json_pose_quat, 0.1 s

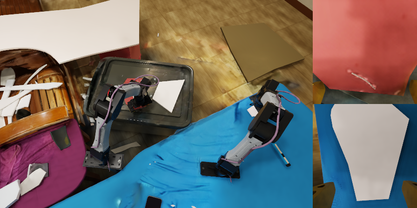R 374 -559 107, 22 -39 -89, -91 -40 -5, 75. L 357 156 15, 4 2 -100, 54 -84 1, 93. Camera -141 21 1029, 46 3 -89, 8 -100 1
{"right": {"position": [0.374, -0.559, 0.107], "rotation": [0.106, 0.811, -0.537, 0.207], "gripper": 0.075}, "left": {"position": [0.357, 0.156, 0.015], "rotation": [0.003, -0.959, -0.283, -0.021], "gripper": 0.093}}

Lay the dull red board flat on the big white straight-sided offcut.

{"left": {"position": [0.356, 0.156, 0.010], "rotation": [0.008, -0.959, -0.283, -0.018], "gripper": 0.094}}
